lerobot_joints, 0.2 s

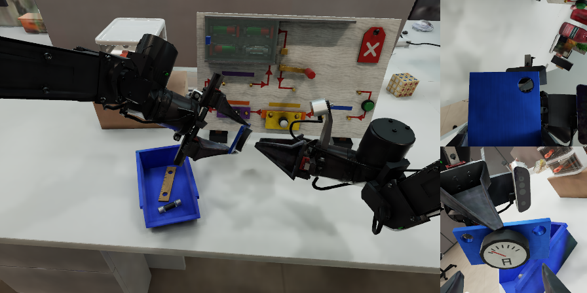R joints 21 107 37 74 -53 34, 338 -32 160, 28 96 3, 81 -22 -54, 59. L joints -22 99 71 -20 48 -70, 347 19 169, 12 -86 -50, 43 -41 80, 52. Camera -30 33 483, 74 3 -67, 5 -100 1
{"right_j1.pos": 20.9, "right_j2.pos": 107.0, "right_j3.pos": 37.3, "right_j4.pos": 74.0, "right_j5.pos": -53.3, "right_j6.pos": 33.9, "right_grip.pos": 68, "left_j1.pos": -22.3, "left_j2.pos": 98.8, "left_j3.pos": 71.1, "left_j4.pos": -19.6, "left_j5.pos": 47.6, "left_j6.pos": -70.4, "left_grip.pos": 59}

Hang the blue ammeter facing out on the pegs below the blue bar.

{"right_j1.pos": 22.5, "right_j2.pos": 108.0, "right_j3.pos": 39.0, "right_j4.pos": 73.3, "right_j5.pos": -51.7, "right_j6.pos": 33.7, "right_grip.pos": 69, "left_j1.pos": -22.3, "left_j2.pos": 98.8, "left_j3.pos": 71.1, "left_j4.pos": -19.6, "left_j5.pos": 47.6, "left_j6.pos": -70.4, "left_grip.pos": 46}
